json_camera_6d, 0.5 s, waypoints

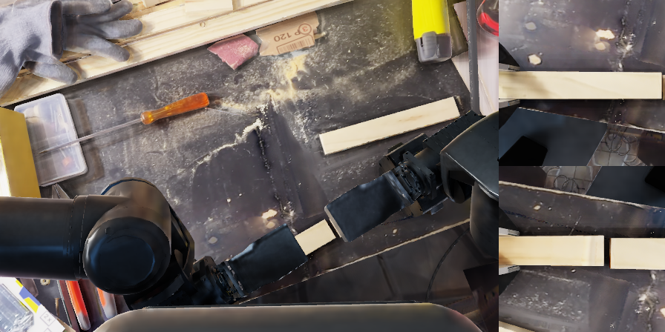R 199 31 850, -1 20 98, -51 -84 17, 28. L -38 163 822, 13 13 98, 50 85 -17, 28. Camera 854, 0 -20 -98
{"right": {"position": [0.199, 0.031, 0.850], "rotation": [-0.861, 0.496, -0.112, -0.508, -0.845, 0.167], "gripper": 0.028}, "left": {"position": [-0.038, 0.163, 0.822], "rotation": [0.858, -0.511, -0.046, 0.497, 0.850, -0.173], "gripper": 0.028}}

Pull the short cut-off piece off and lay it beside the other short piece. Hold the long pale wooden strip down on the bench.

{"right": {"position": [0.201, 0.004, 0.813], "rotation": [-0.912, 0.401, -0.088, -0.411, -0.894, 0.179], "gripper": 0.000}, "left": {"position": [-0.040, 0.162, 0.822], "rotation": [0.858, -0.511, -0.046, 0.497, 0.850, -0.173], "gripper": 0.045}}
